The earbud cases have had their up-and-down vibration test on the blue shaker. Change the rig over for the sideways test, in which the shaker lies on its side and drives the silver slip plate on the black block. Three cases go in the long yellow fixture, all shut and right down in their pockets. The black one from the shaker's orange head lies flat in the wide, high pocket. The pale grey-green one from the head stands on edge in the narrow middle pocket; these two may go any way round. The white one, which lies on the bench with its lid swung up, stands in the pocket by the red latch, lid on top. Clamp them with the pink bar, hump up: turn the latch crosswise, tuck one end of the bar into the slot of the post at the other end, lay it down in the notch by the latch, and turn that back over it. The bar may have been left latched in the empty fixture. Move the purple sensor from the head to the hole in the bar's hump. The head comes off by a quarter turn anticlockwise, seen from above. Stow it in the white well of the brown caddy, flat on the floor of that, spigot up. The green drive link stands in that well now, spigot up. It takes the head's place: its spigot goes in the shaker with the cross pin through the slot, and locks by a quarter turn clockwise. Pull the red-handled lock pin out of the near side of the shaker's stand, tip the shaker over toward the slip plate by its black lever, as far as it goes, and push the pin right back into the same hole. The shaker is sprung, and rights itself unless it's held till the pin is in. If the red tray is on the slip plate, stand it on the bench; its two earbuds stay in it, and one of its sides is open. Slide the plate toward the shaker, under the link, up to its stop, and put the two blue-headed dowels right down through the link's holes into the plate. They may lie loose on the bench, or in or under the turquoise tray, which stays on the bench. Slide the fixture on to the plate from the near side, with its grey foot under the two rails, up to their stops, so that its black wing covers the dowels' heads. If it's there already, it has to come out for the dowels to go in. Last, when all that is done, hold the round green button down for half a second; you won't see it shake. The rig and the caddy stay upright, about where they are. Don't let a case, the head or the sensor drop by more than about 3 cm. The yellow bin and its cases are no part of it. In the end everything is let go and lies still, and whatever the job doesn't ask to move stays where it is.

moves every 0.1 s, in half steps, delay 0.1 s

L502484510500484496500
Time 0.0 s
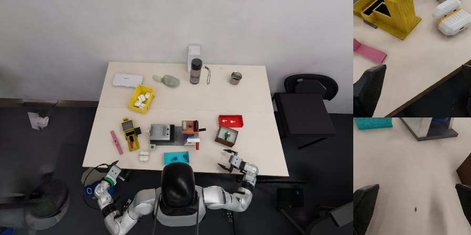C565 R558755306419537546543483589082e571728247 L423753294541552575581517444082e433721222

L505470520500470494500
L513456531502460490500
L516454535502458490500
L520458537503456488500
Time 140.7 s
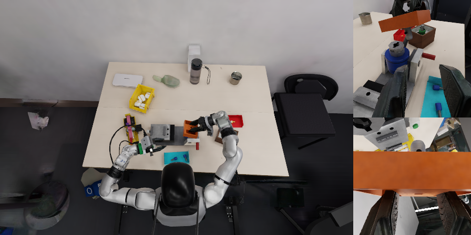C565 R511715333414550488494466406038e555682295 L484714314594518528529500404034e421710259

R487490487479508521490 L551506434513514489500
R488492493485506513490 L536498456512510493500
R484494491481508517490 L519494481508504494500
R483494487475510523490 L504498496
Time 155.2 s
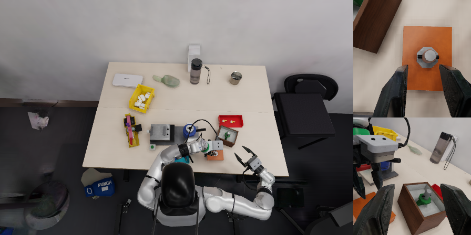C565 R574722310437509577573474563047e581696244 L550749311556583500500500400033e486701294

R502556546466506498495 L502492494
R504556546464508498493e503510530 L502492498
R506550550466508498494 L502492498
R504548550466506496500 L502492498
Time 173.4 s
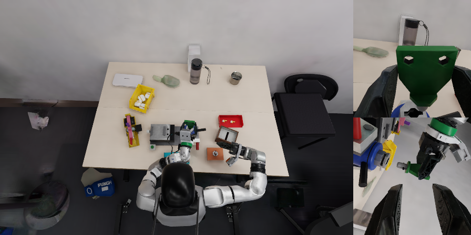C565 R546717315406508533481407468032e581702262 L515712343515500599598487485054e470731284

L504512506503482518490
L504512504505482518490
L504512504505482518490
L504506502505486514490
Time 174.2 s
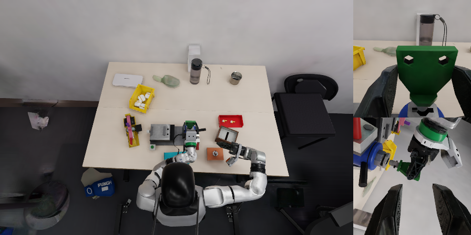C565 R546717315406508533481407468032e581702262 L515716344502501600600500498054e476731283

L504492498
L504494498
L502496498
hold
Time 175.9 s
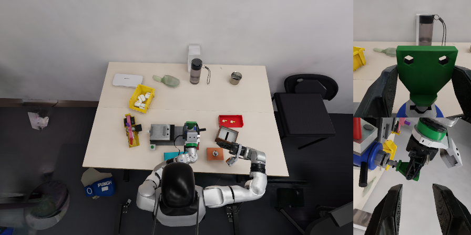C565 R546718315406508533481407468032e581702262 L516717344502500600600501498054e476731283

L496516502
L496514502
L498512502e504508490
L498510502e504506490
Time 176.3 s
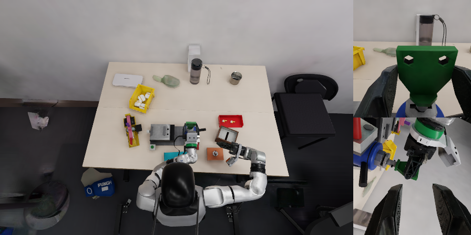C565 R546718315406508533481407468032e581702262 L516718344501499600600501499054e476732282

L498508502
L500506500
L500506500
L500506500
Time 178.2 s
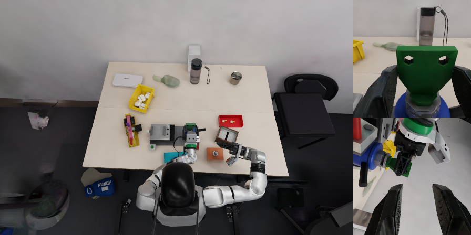C565 R546718315406508533481407468032e581702262 L516724344501501600600501499054e475734279

hold
hold
hold
L502500498500516500490
L502500498500532500490
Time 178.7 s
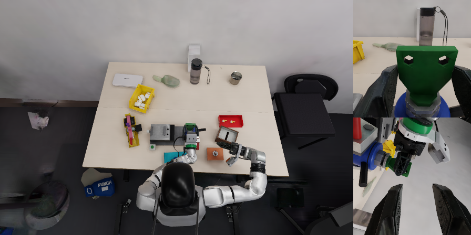C565 R546718315406508533481407468032e581702262 L516724344503500600600501497054e473734280

L506498496498544498490
L504500496498546498490
L504500496496546498490
L504500496498546498490
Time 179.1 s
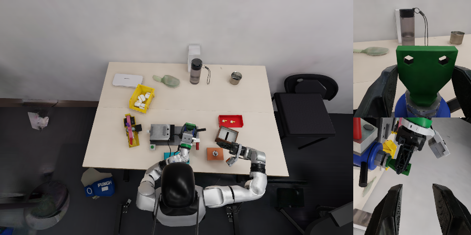C565 R546718315406508533481407468032e581702262 L517724344531500595595502469054e463735280

L504500496496546498490
L504498494496548498490
L504498494496548498490
L506498492496548496490
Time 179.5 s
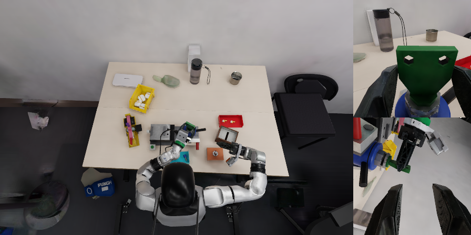C565 R546718315406508533481407468032e581702262 L517724343555500583583501445054e454732281

L506500494496548496490
L504500494496550498490
L504500494496550498490
L502500492496550498490
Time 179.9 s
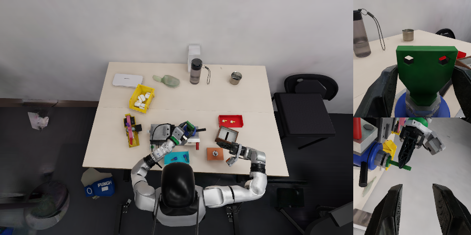C565 R546718315406508533481407468032e581702262 L517724343577500564564502423054e448728283

L502500494496548498490
L500500492494548498490
L500500494494548498490
L500500494494550496490
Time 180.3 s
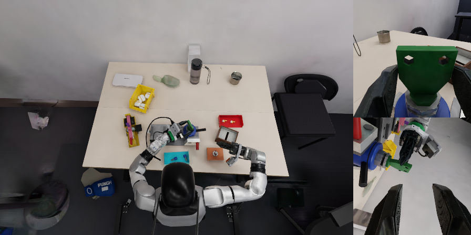C565 R546718315406508533481407468032e581702262 L518724342591501541541502409054e448724286

L496500494494548496490
L492502496494546498490
L492502496496546498490
L490500496496548498490
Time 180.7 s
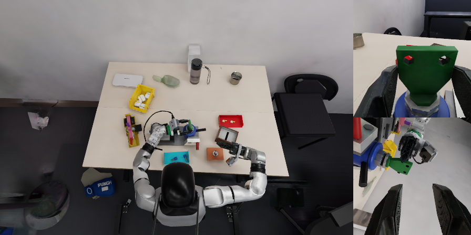C565 R546718315406508533481407468032e581702262 L518724342599502513513501401054e456718292

L490500498496530498490
L486502499496510498490
L494500494
L494498496
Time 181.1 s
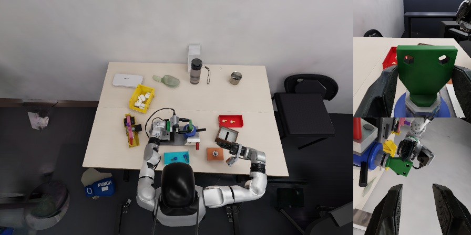C565 R546718315406508533481407468032e581702262 L518724341600501500500500400054e466712297

L496498496
L494498496
L494498496
L496498496
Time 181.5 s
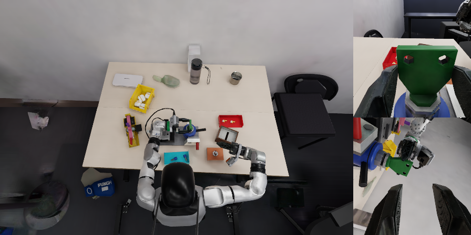C565 R546718315406508533481407468032e581702261 L518724341600500500500500400054e467712297

L496498496
L496498496
L496498496
L496498496
L496498496
R502506496491506512500 L496498496498504498517
R504514492483514523500 L496498496498504498517
R502514492478520535500 L474498499498500498512
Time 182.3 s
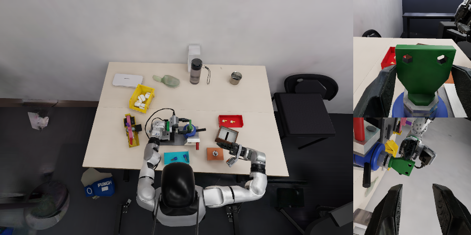C565 R547720314407507536483405474032e581703260 L518725340600501497497498400069e464713296

R500510492478520537500 L450492506
R498506492478520537500 L438486491502486498500e386544465
R500506492478520537500 L443478475504478496500
R500506492478520539500 L460470458506474496500
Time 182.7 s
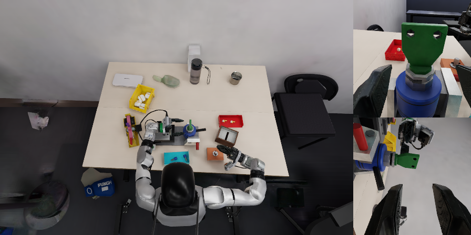C565 R547724312413495549500400490032e581707254 L504728339600504507507496400070e453717291

R500508492478520539500 L472460457508472492500
R500510490478522539500 L483460475506480492500
R503512488476522537500 L498462492506492492500
R503512488476520539500 L502470508506496494500
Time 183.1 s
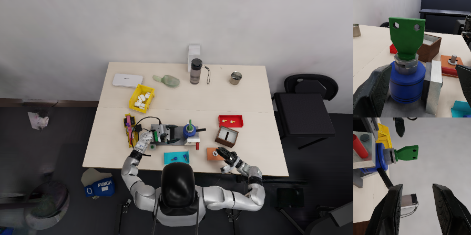C565 R548727310422486561520402503032e580710248 L502726332599502516517497401070e438722282

R502512490476520539500 L495478512504494494500
R501514488476522539500 L493480512504494494500
R503516486474522539500 L494480510504496494500
R503514486474522539500 L496486508504496496500
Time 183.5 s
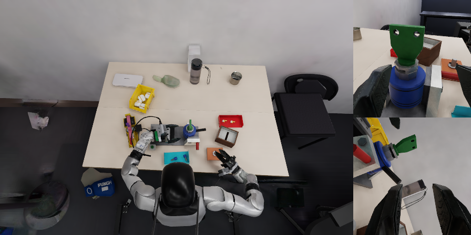C565 R549729308434481573540409513032e579711243 L502724333598501518518497402070e438722282

R503516488474522539500 L496490506
R501518486474522539500 L498494504
R503518484474522539500
R503520482474522539500
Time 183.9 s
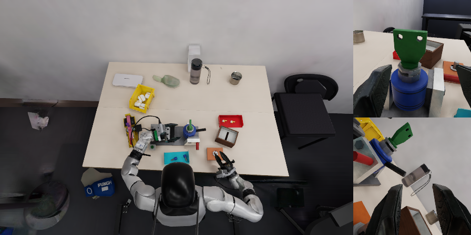C565 R549732306448480583560422519032e578711238 L501723334598500519519498402070e438722282

R503520482474522539500e486506465
R501522484472522539500
R501520484472522539500
R499522486472520539500
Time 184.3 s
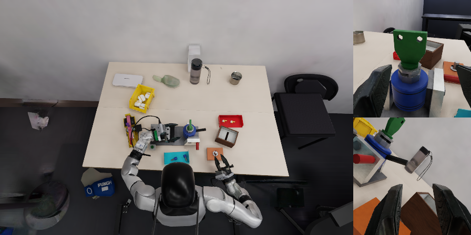C565 R550735304463485592576439520032e576712233 L501723334598500519519499402070e438722282

R501526486472522541500
R501528488472522541500
R500530490472522541500
R498534494470522541500
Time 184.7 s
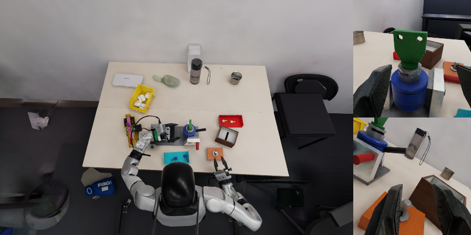C565 R551739303478492597590459517032e575711231 L501723334598500519519499402070e438722282

R498536496470522541500
R496538498472520539500
R496534500474518533500
R494530500479516527500
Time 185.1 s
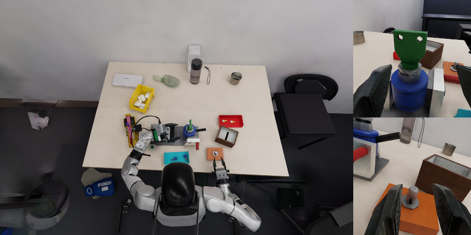C565 R552744304490503599597480510032e575713230 L501723334598500519519499402070e438722282

R494526500483512523500e490512492
R494522500485510521500
R492522500485508521500
R492518500487508519500
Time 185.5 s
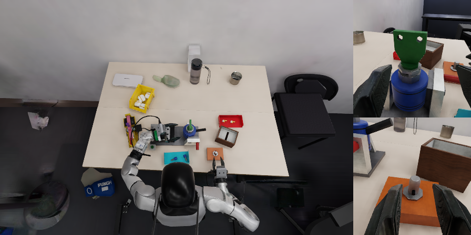C565 R553747305497511599599490504032e574714230 L501723334598500519519499402070e438722282

R492518498487508519500
R490514496491506514500
R490508494496502510500
R490504494498500508500
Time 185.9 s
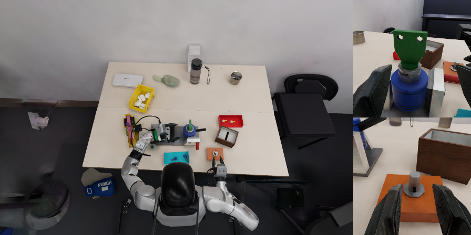C565 R553749306499515599600496501032e574715231 L501723334598500519519499402070e438722282

R490504494498500506500
R490502494
R490502494
R492500494
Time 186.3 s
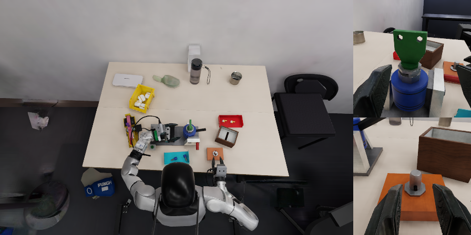C565 R552750305499516599600498501032e573715231 L501723334598500519519499402070e438722282

R496502496
hold
hold
hold
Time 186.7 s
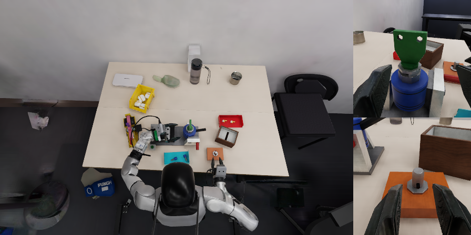C565 R552750305499517599600499501032e573716231 L501723334598500519519499402070e438722282

hold
R501502514
R501506524
R503510526
R505514520
R505512516
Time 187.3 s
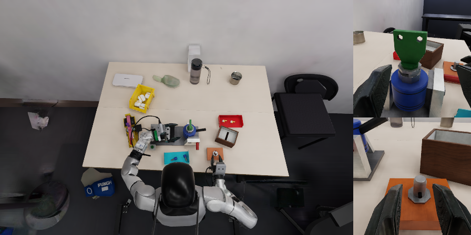C565 R552750309499515599600499501032e573718233 L501723334598500519519499402070e438722282

R503510516
R503510516
R503508512
R504508510
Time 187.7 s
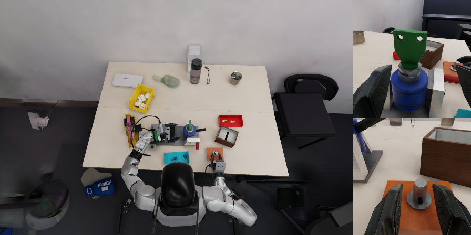C565 R552751312499515599600499501032e573719235 L501723334598500519519499402070e438722282

R504508510
R502506508
R502506504
R502504502498500500474
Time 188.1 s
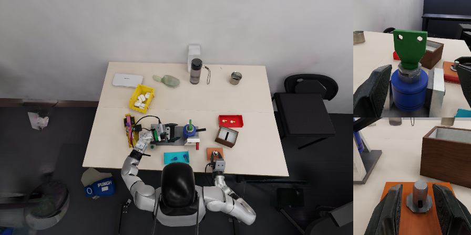C565 R552751313499516599600499501032e573720235 L501723334598500519519499402070e438722282

R504502502498500500474
R504502502498500498486
R502502502498500498492
R502502502500500498492
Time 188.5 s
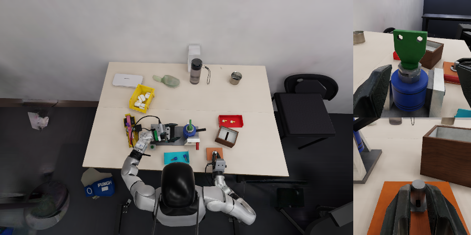C565 R552752313499516599600500501016e573720235 L501723334598500519519499402070e438722282

R502502502500500498492
hold
hold
hold
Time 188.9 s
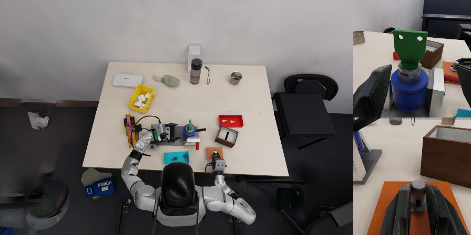C565 R552752313498516599600499502016e574719236 L501723334598500519519499402070e438722282

hold
R502482500
R502462500
R502418496498508502490
R498380496500516506490
R509366520506526508490
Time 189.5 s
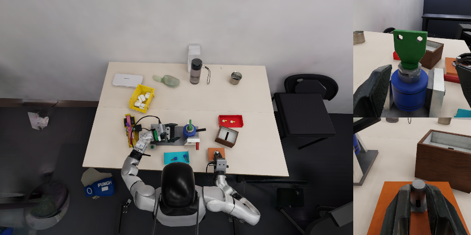C565 R554743312504521598600496497016e577713238 L501723334598500519519499402070e438722282

R520370545514534509490
R535408562511536515490
R537446560503530520490
R538476550497524520490
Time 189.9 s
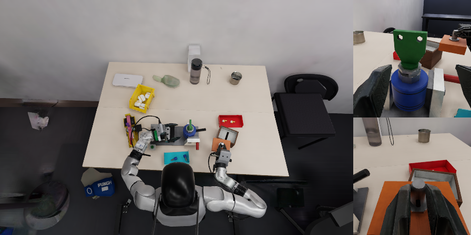C565 R559726321522517596597503478016e581707246 L501723334598500519519499402070e438722282

R532496546493520514490
R522508541494514510490
R514514535492510508490
R513518527492508506490
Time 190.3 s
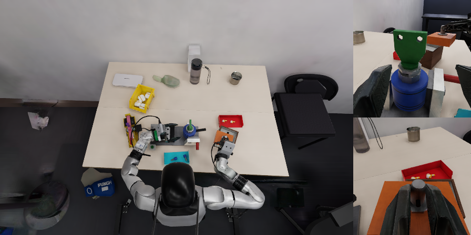C565 R563727329529524593594508468016e581708253 L501723334598500519519499402070e438722282

R511510523496506506490
R509506520500506504490
R507500518500506504490
R505496518
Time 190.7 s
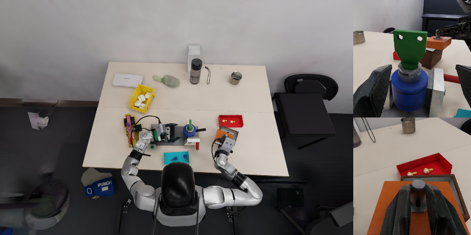C565 R564730332531528591593509465016e580711256 L501723334598500519519499402070e438722282

R505496516502504502490
R505496518502504504490
R503492514
R504490510
